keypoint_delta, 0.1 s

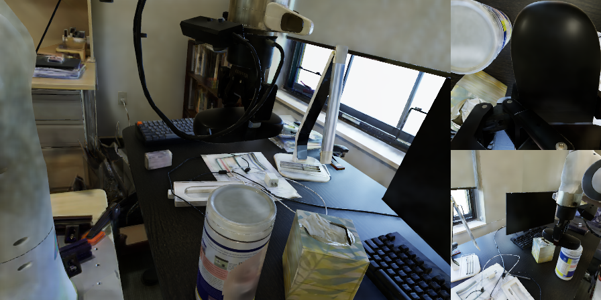R 47 190 492, -1 100 -2, -48 1 88, 71. Camera 467, 6 43 90, 99 -13 0

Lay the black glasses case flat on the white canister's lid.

R505496416494501523511499484
